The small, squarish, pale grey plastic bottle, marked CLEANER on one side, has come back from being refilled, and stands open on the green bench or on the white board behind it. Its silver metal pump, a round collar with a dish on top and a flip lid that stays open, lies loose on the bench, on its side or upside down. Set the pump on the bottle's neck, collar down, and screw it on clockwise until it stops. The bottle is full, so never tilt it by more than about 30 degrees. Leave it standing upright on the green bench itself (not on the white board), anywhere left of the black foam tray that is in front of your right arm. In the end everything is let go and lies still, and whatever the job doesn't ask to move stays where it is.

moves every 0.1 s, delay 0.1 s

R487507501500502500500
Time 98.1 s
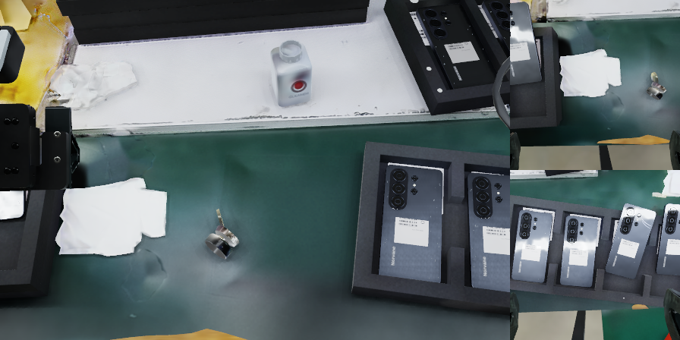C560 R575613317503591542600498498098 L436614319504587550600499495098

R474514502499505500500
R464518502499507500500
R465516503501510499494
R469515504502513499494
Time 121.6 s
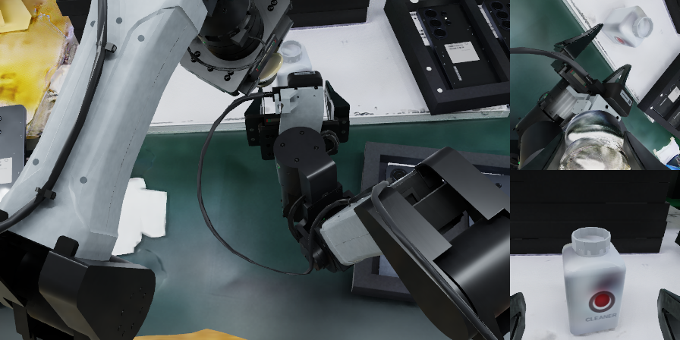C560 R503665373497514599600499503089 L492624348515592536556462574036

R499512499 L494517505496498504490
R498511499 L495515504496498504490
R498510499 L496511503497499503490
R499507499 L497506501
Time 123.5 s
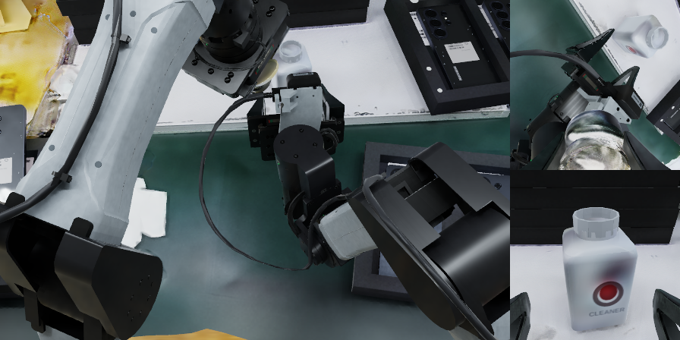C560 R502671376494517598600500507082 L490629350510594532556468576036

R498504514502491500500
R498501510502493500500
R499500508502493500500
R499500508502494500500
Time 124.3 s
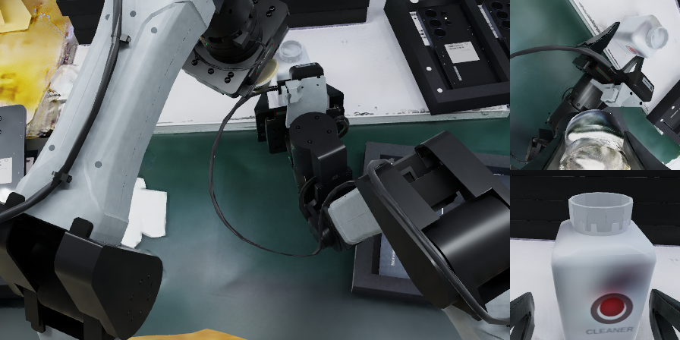C560 R502674381484517597599500517077 L490629350510594533556468576036

R501500505502497500500
R502499504502497500500
R502498503502498500493
R503497503502498500493
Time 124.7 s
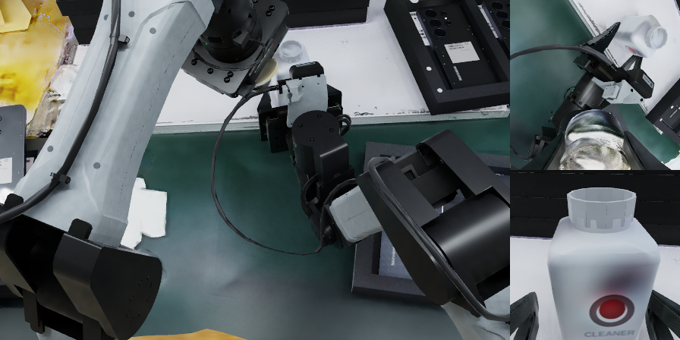C560 R502675382482518597598500519071 L490628350510594533556467576036

R503497503502499500486
R503497502502499500486
R502498502502499500486
R499498500502499500486
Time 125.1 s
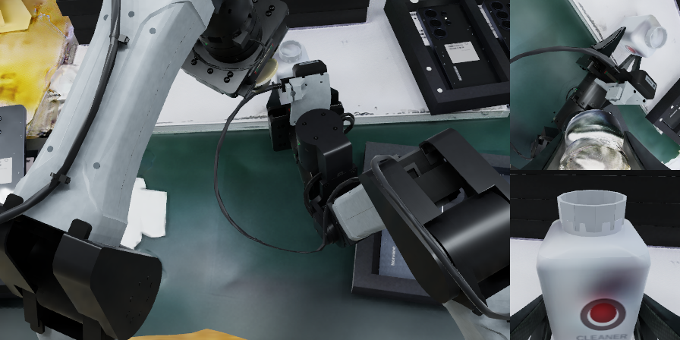C560 R503675383482517597598500519053 L490628350510594533556467576036

R498499500501499500486
R499499500501499500493
R499499500500499500493
R499499500500500500493
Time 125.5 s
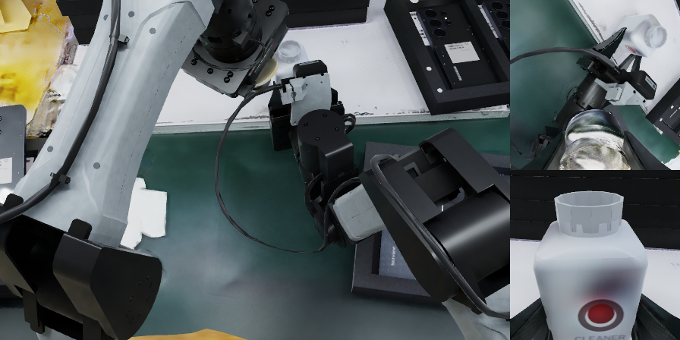C560 R503674383481516597598499519051 L490628350510594533556467576036

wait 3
R499492497
R498485493
R494483481500503500490
R490482469500505500490
R485483458501506500490
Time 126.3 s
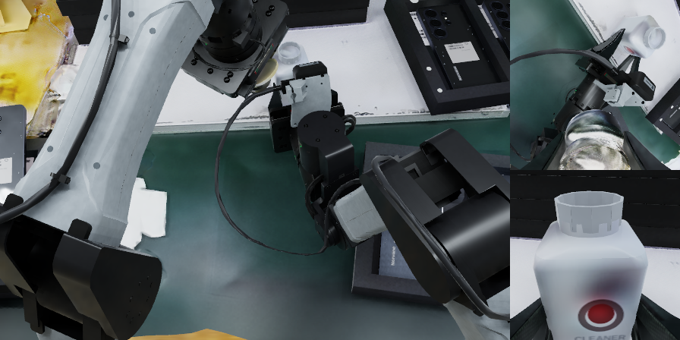C560 R502674381481517597598499519051 L490628350510594533556467576036

R484483455502507501490
R491484465502507502490
R495484466503509503490
R496484464503510503490
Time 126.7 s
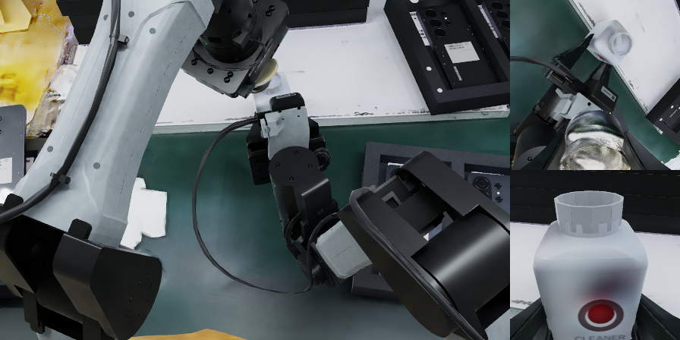C560 R496674368484518597598496517051 L490628350510594533556467576036

R498484469503509503490
R495484465502509503490
R496480465504511504490
R500476471505511505490
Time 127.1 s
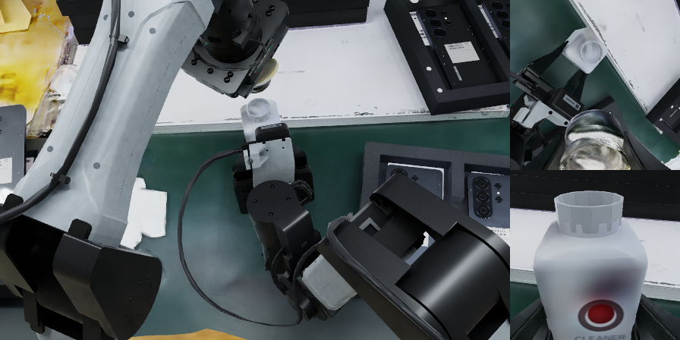C560 R492676357488520597599494513051 L490628350510594533556467576036

R500480473505510506490
R502484475505510506490
R506493482505510506490
R506500487504508506490
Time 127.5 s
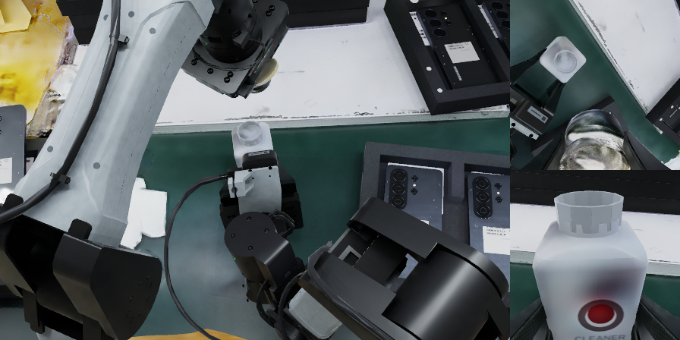C560 R489676349493519598599493509051 L490628350510594533556467576036

R508502494504507506490 L499515500496500502490
R510506496502506504490 L499530500492500504490
R508503497502505503490 L499542499488500505490
R506498497503504504490 L500551500486500506490
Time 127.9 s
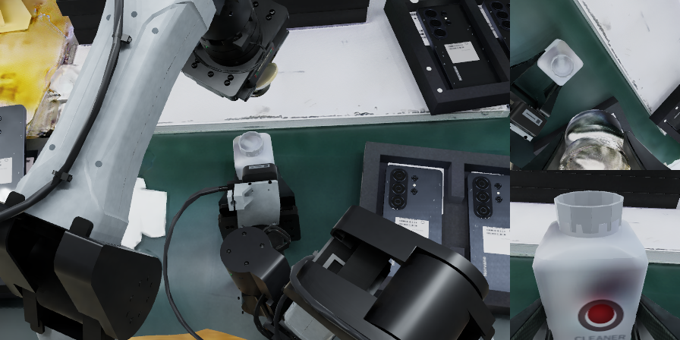C560 R489678347495518598600495506051 L490630349509595530556470577036

R505497498503504504490 L501554503486500506490
R505498498503504504490 L502555503486500506490
R505497498502503503490 L501547503488500506490
R504498498502503503490 L501540501489500505490
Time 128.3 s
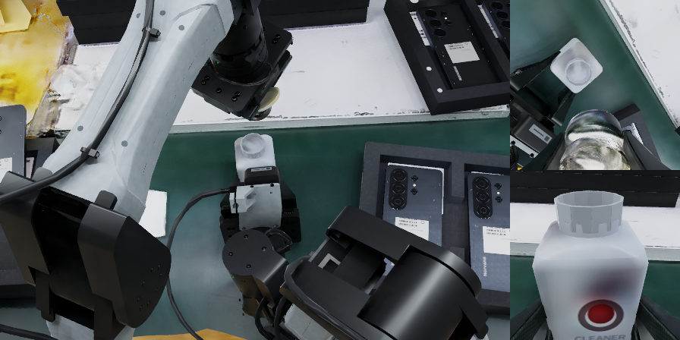C560 R489679347496517599600496505051 L490641349505598520557481580036

R504498498501503502490 L500535500490500504490
R504498498501503502490 L499532499491500504490
R504498498501503502490 L499529499491500504490
R504498498501503502490 L499528498491500504490
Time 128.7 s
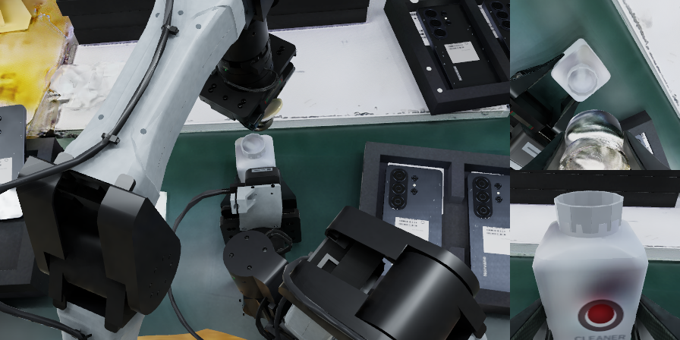C560 R489679347496516599600497505051 L490647349503599514557487581036

R504498498501503502490 L499528498491500504490
R502498498 L499526498492500504490
R501499498 L499523498493500504490
L499520498493500503490
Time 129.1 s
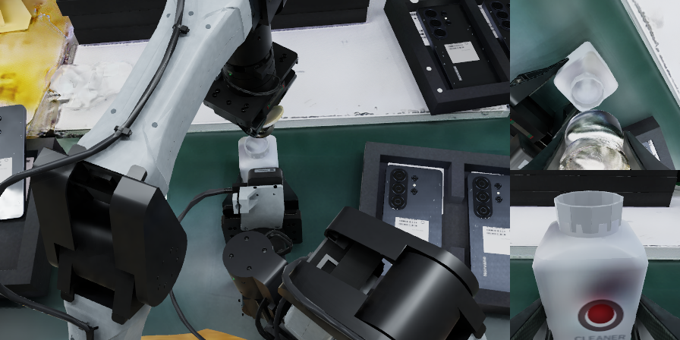C560 R490679347498515599600498502051 L490651350501599511558491581036

L498518498494500503490
L498517498495500503490
L499516497495500503490
L498516497495500503490
